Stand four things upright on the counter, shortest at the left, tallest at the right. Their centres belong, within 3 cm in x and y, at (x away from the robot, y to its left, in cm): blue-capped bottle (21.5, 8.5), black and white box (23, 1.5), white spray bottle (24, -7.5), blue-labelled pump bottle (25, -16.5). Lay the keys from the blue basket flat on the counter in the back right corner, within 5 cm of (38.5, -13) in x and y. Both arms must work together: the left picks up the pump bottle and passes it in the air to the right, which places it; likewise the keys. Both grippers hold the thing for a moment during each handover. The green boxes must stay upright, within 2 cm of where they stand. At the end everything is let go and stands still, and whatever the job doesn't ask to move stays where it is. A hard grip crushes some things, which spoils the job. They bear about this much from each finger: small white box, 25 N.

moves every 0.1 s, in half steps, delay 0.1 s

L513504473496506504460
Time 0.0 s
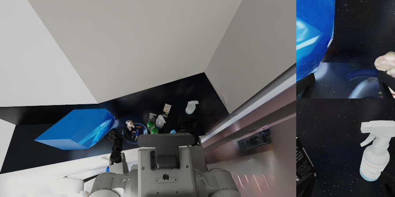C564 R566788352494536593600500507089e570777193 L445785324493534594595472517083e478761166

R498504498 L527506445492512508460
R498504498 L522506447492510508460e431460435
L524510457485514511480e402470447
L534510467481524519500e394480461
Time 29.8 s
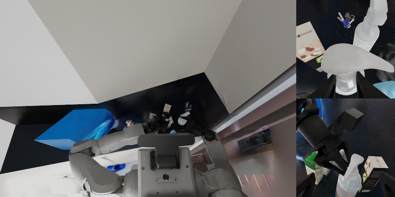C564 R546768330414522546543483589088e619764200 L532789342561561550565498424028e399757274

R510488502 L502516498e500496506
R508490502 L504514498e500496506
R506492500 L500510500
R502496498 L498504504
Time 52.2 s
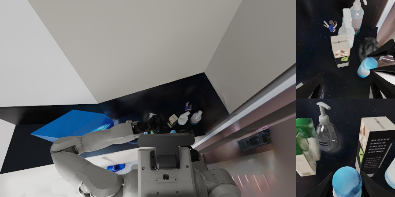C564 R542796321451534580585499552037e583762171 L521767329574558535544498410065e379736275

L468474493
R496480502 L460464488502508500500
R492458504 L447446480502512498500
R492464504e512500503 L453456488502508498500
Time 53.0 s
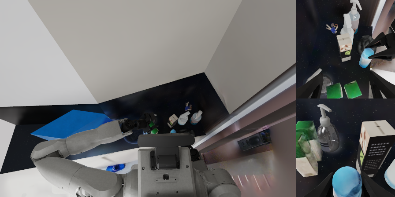C564 R541794321451537579585500552037e585762171 L509757328576557532539500408065e368723268

R496488502 L502502494
R500492502 L502502496
R500494502
hold
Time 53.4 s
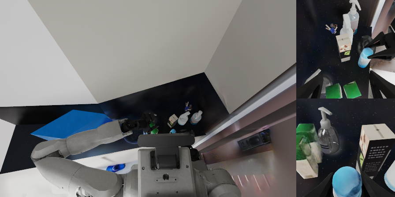C564 R541792322451535580585500553037e585763172 L509757327576556531538499408065e368723268

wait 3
R477502519
R454504538
R442504547
R450504552
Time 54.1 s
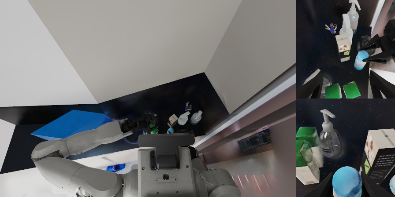C564 R534793327450535579585500553037e582766177 L510757327576556531538499408065e368723268

R456506548
R462506542
R477504525
R483504521
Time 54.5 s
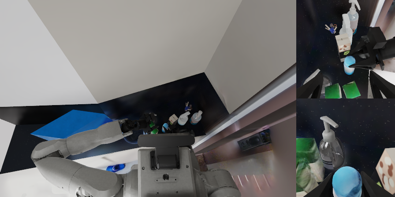C564 R526793334450534580585500553037e578772185 L510757327576556531538499408065e368723268

R485508521
R487508523498500500490
R485506519
R489504514
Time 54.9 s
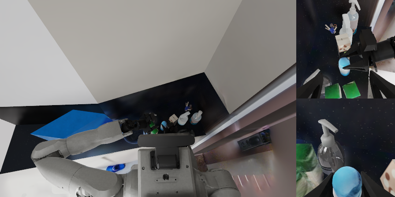C564 R525794338451535580585500553037e576774188 L510757327576556531538499408065e368723268

R492510508
R496516504
R496520502
R496518502
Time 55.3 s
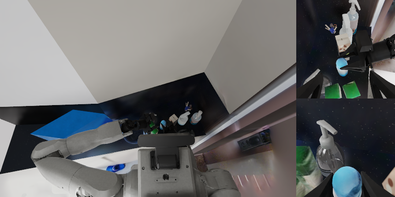C564 R524796339450535579585500553037e575775190 L510757327576556531538499408065e368723268

R496512502
R496510500
R498506500
R498506500
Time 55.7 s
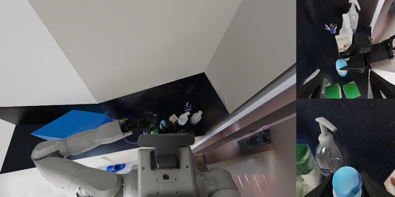C564 R524796340450535580585500553037e575775190 L510757327576556531538499408065e368723268

R498506500
R498506500
R498506498
R498506498
R500504498
R500504498
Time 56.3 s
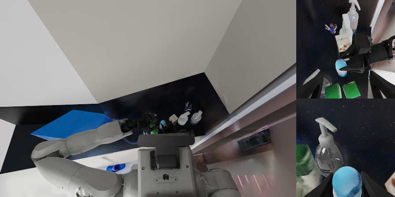C564 R523796340450534580585500553037e575775190 L510757327576556531538499408065e368723268

hold
R500502498500498500521
R500502498500498500521
R502502500500500500520
hold
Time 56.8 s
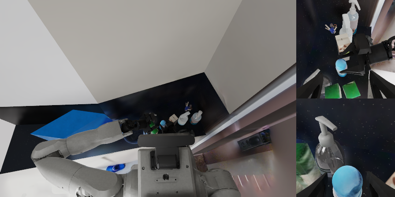C564 R523797340450535580585500553057e575775190 L510757327576556531538499408065e368723268

hold
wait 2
R509492486
R519488471
R526484455
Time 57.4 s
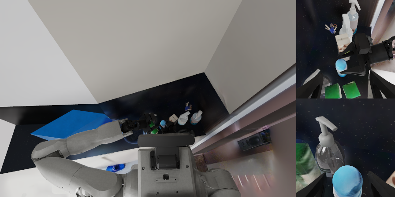C564 R525796338451534580585500553057e576774188 L510757327576556531538499408065e368723268

R526486453
R520488461
R515488469
R513490475
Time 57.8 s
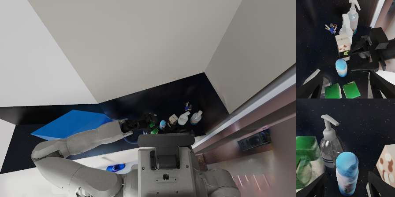C564 R529793331451535580585500553057e579770181 L510757327576556531538499408065e368723268

R511490476
R511494480
R509494484
R509494486
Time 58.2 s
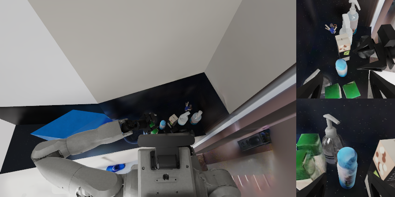C564 R531792327451535580585500553057e580767178 L510757327576556531538499408065e368723268

R507492486
R509494486
R504496490
R502498494e516496497
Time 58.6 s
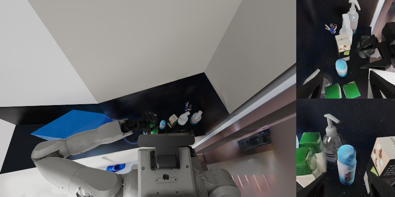C564 R533791325451535580585500553057e581766176 L510757327576556531538499408065e368723268

Re514498501
hold
hold
hold
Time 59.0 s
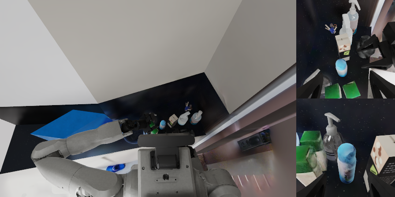C564 R533791325450535579585500553057e583765176 L510757327576556531538499408065e368723268

hold
hold
hold
hold
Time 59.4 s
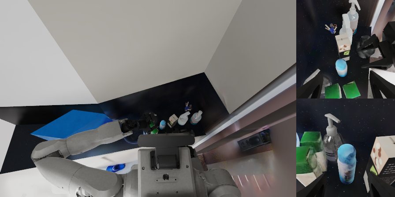C564 R533791325450535579585500553057e583765176 L510757327576556531538499408065e368723268

hold
hold
hold
hold
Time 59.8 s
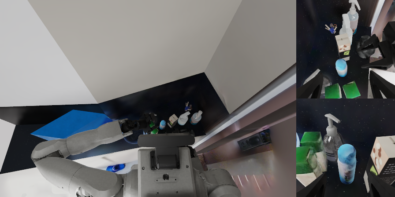C564 R533791325450535579585500553057e583765176 L510757327576556531538499408065e368723268

hold
hold
hold
hold
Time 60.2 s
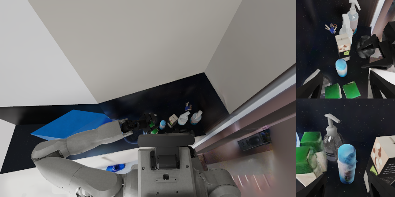C564 R533791325450535579585500553057e583765176 L510757327576556531538499408065e368723268

done
